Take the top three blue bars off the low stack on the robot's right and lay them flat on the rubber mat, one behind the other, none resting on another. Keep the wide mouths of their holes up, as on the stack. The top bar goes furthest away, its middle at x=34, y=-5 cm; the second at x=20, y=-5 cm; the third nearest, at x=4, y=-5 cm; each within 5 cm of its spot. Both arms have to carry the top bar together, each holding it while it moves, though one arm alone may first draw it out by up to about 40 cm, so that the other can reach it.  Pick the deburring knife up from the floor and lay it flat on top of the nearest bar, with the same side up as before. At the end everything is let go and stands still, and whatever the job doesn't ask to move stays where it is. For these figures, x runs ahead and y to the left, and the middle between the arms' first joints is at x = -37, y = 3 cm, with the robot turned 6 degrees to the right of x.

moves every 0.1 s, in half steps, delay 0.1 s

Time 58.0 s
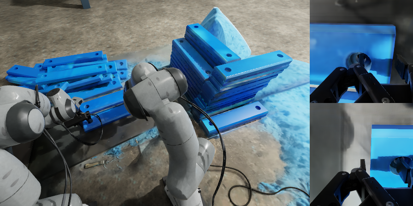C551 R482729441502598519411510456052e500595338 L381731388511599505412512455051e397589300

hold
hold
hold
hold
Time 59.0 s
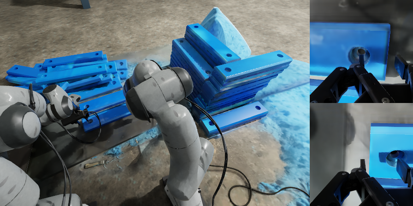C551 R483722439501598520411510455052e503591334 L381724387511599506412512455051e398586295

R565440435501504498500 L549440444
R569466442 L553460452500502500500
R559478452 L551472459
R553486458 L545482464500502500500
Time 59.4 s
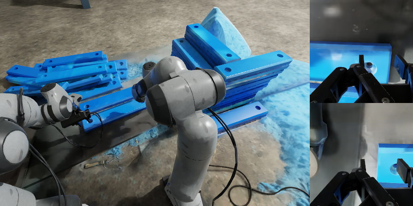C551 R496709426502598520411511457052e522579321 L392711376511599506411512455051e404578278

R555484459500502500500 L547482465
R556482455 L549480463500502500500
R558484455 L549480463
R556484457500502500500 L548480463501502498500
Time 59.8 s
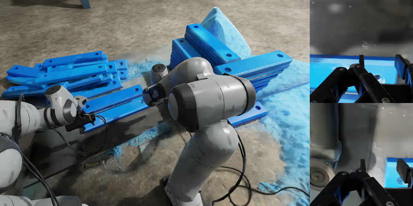C551 R506706419502598520410510457052e535576315 L400708370510599506411512457051e406576270

R556486457 L548480463501504498500
R556484457500504500500 L550482461
R556484455 L549482463
R554484454 L549482463498502499500
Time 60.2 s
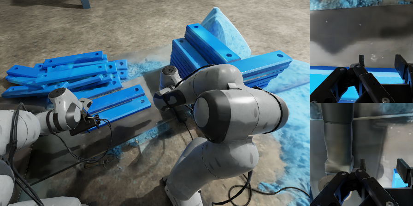C551 R519702410502598520409510459052e551576304 L411704362511599506410512459051e409575258

R556484457 L548480463
R556484457501502498500 L549480463
R556484455 L549482463
R554484456 L549484463500502500500
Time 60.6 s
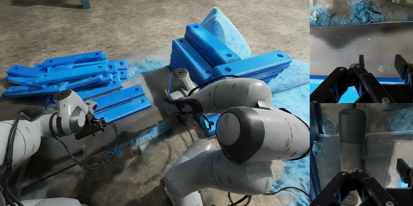C551 R531699402502598520409510460052e562579291 L421700355511599505409512459051e411575249

R556484457500502500500 L551484466
R558484457 L553482466500502500500
R556486457 L552484468
R556484457500502500500 L553486471500502500500
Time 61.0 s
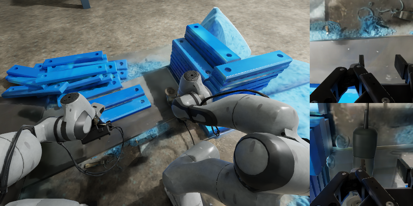C551 R542696393503598520408510461052e568585275 L432696348511599505409512461051e412576240

R556486457 L557490474
R556486457 L558490474500502500500
R558490462500502500500 L557490478498502499500
R563490466 L558492483499502497500
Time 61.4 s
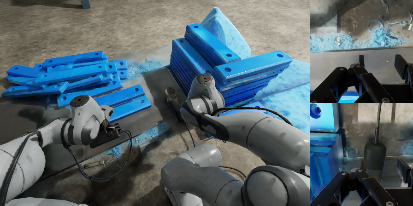C551 R554693385503598520408510463052e570592260 L444694343511599505408512462051e412577235

R564492470 L561494486
R565494474501502498500 L562498488500502500500
R567496481 L563500495
R567498486 L563500499
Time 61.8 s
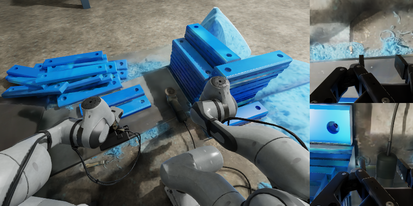C551 R566691380503598520407510464052e569598251 L455693340511599505408512464051e412577235

R569500493 L563504501
R570504497 L564504503
R569506501 L563506505
R568510511e522494524 L562508509
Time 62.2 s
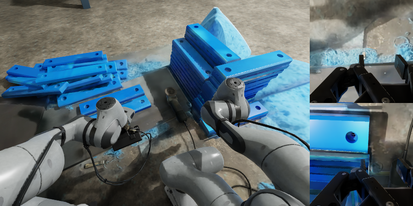C551 R580691378503598520407510464052e568599249 L468694340511599505408512464051e415576240

R568512517e528490532 L561510513
R567514521 L558510514
R566514523 L557512518
R566514525 L557514520
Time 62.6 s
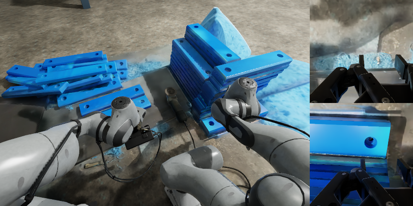C551 R596693381503598520407511465052e572597255 L482696342512599505408512464051e418575251

R563516526 L558514523
R565516527 L557514524
R565516527 L557512524
R565516527 L556514522
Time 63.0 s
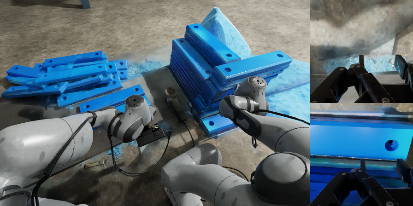C551 R609696386504598520407511465052e577594264 L494698347512599505408512464051e421576263

R563516526 L556514522
R566518525 L556514522
R564516524 L558514521
R563516526 L558514521
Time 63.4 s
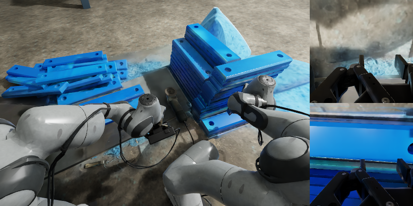C551 R623699391504598520407511465052e583595272 L505701351512599505408512464051e423579276

R563516526 L558512523
R563518526 L555512524
R563518526 L555512524
R564518524 L556514522
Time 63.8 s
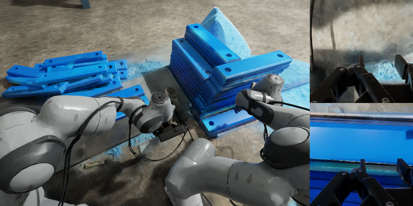C551 R634701396504598520407511465052e589597279 L516704354512599505408513464051e426583287

R566518523 L556512522
R564518524 L556512522
R563518526 L557512524
R564518524 L558512523
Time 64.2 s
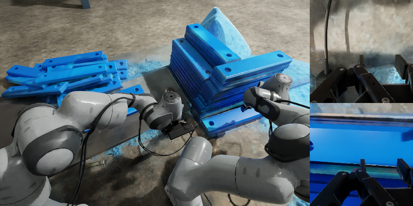C551 R649704401504598521407511465052e598604285 L529707359512599505408513464051e432590297

R566518525 L558514523
R566520525 L555512524
R564520524 L555512524
R564518524 L557512524
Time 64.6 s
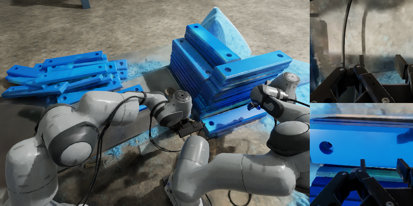C551 R663707406504598521407511465052e604612292 L541710363512599505408513464051e440598303

R566518525 L558512523
R566518525 L558512523
R565522527 L553512523
R565522527 L551512525
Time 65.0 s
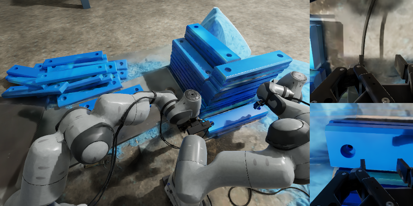C551 R676710411504598521407511465052e609621300 L553713367512599505408512464051e448608307

R559520525 L547512523
R549522524 L544514520
R541522522 L538512518
R536522520 L531512516
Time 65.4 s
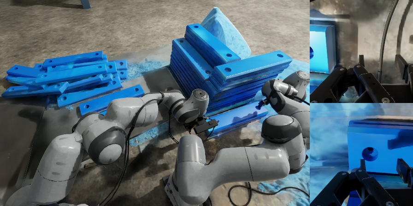C551 R687713417504598521407511464052e612630309 L562716371511599505408512464051e455618309

R522514511 L517504512
R514512509 L514504509
R512512508 L512504508
R515518511 L516508509
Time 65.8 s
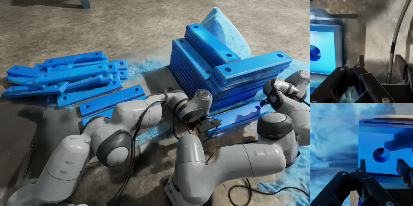C551 R692715419504598521407511464052e613634314 L566718373511599505408512464051e458623310

R513516511 L512506508
R511512506 L510502507
R510510503 L508500507
R508514507 L510504507
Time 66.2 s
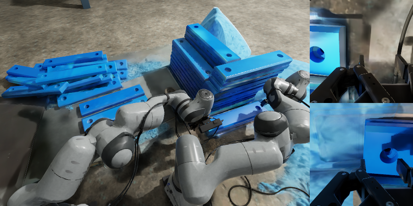C551 R695717421504598521407511464052e612638319 L569720374511599505408512464051e461628310

R510514507 L510504507
R505510504 L505502504
R502506501
R499506497 L497496501
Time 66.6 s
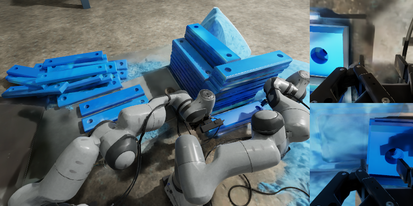C551 R696718423504598521407511464052e612641322 L571721375511599505408512464051e463631310

R499506497 L497496501
R497506497 L497496501
R496506499
R498504499
hold
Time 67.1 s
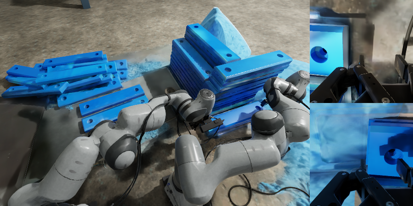C551 R696718422503598520407511464052e612641322 L570720375511599505408512464051e463631310

hold
hold
R501524503500504500500 L498500506
R502546507500508500500 L496500511500504500500
R503548509 L495500515
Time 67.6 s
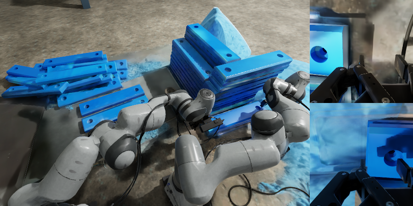C551 R696719422503598520407510465052e612641322 L570720375511599505408512464051e463631310

R503532509 L496502513500504500500
R505518506 L500502506
R505524506
R503518505500500500460
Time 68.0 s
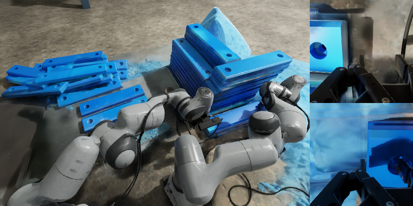C551 R696727424504598520406510468052e612645324 L569720378511599504407512467051e463632310

R503504503500500500460
R502494501500498500460
R500496500500498500461
R497498501500500500467
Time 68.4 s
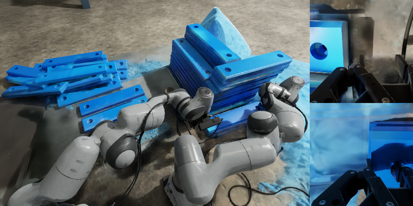C551 R697730424504598519406510468034e612647325 L570720378511599504407512466051e463632310

R497498501500500500467
R497498501500500500467
hold
hold
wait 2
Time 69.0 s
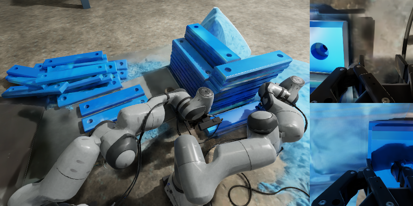C551 R696730424504598519406510467034e612647325 L570720378511599504407512467051e463632310

R502494501
R502490501
R493488496
R483484493
R467488485
R457492482
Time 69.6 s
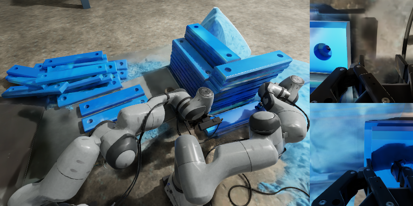C551 R695729424504598519406510467034e612645323 L570720378511599504407512466051e463632310

R452494480
R459494483
R466494487
R483494495
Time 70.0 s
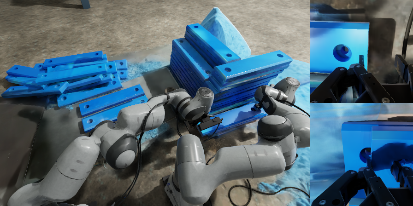C551 R685728419504598519406510468033e614637313 L570720378511599504407512466051e463632310

R486494498
R489494496
R485494495
R485494495
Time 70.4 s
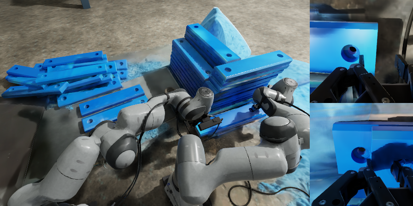C551 R682728418504598519406510468033e614635310 L570720378511599504407512466051e463632310

R489494496
R489496496
R489496496
R492494498
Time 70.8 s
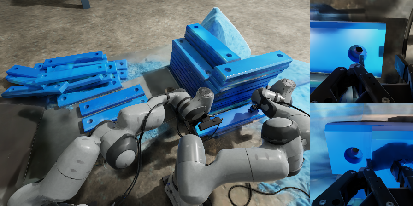C551 R679728417504598519406510468033e613633308 L570720378511599504407512466051e463632310

R497494501
R501494503
R503494503
R503494503
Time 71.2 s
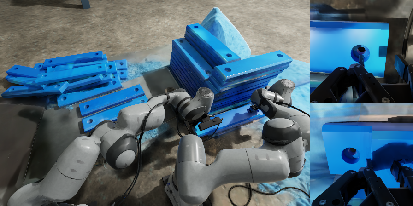C551 R678728416504598519406510468033e613632307 L570720378511599504407512466051e463632310

R503494503
R503496503
R504496501
R504498501
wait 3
L501522503
L503544505
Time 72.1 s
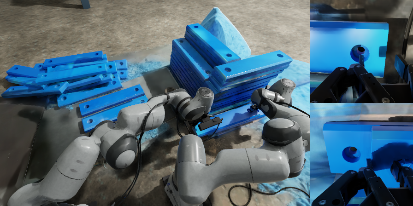C551 R678727417504598519406510468033e613632306 L569721378511599504407512466051e463633311

L505548504498502499500
L506534502
L505518504
L504522501
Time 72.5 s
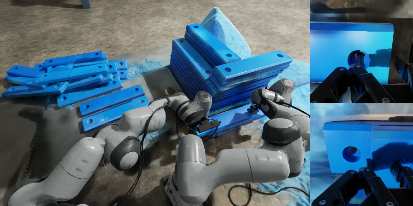C551 R678727417504598519406510468033e613632307 L570729378511599504406512467051e464639311

L502518501500500500460
L500504500501500498460
L500494500501500498460
L499496497500500500461
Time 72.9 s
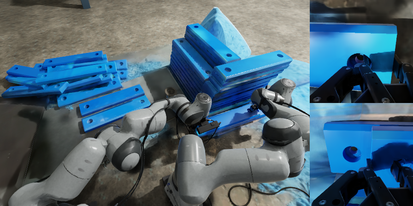C551 R678727417504598520406510468033e613632307 L571732379511599504406512467037e465641311

L500498500500500500464
L500498500500500500464
L500498500500500500464
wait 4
R498496499 L500490500
R498492499 L500484500
R495480496 L497468497
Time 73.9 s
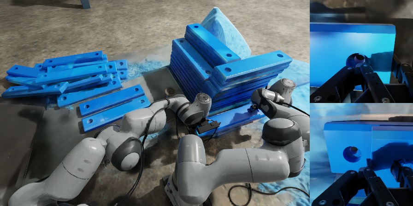C551 R678727417504598519406510468033e613632306 L570732378511599504406512467035e465639311

R494466494 L495452494
R486448485 L487438488
R479440479 L481434481
R484460484 L485458487
